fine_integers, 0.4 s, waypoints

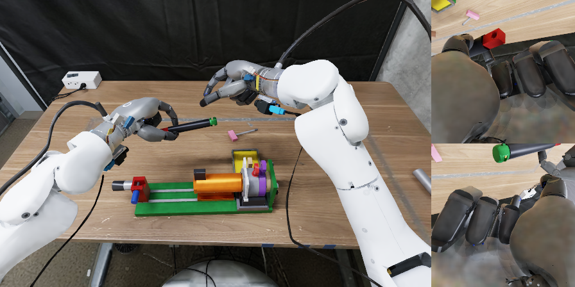R 537 42 274, -8 70 -71, -97 11 22, 42, tips -60 -140 229, -57 -191 228, -27 -140 130, -8 -146 121, 9 -152 116. L 507 124 201, 25 -44 -86, 96 22 17, 17, tips -57 158 216, -58 186 217, -28 152 127, -8 158 118, 9 162 111. Camera 64 4 642, 67 3 -74, 2 -100 -2
53745,4191,27362,-16245,19956,9036,4190,-6031,-13956,22880,-5693,-19085,22801,-2740,-13990,13046,-779,-14632,12149,866,-15181,11612,50737,12363,20088,16868,20258,-2457,1728,-5664,15767,21614,-5782,18552,21672,-2784,15186,12677,-846,15751,11791,922,16215,11133

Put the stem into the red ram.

51404,4529,24989,-20942,20138,4287,3697,-5926,-14153,22846,-5683,-19054,22796,-2740,-13990,13046,-777,-14629,12154,866,-15182,11611,49758,9708,21216,19871,22627,-1520,925,-5690,15704,21639,-5773,18530,21668,-2787,15191,12666,-851,15760,11776,922,16216,11133
